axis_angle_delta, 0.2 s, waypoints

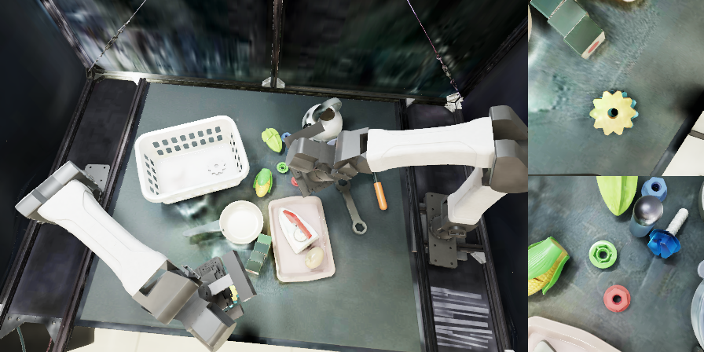R 65 -119 77, 34 24 -91, 56 -83 0, 50. L -243 110 85, 13 -24 -96, -85 -53 2, 74. Camera -259 -10 832, 41 2 -91, 9 -100 2

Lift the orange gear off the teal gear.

right gripper: 4.9
left position: 1.8 -2.4 -1.7; rotation: -0.23 0.43 0.87 1.3
